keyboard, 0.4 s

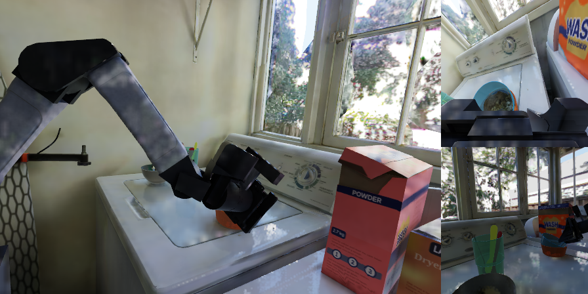R 85 245 547, 56 33 76, 63 41 -65, 54. Camera 293, 1 15 99, 100 -8 0

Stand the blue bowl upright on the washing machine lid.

-
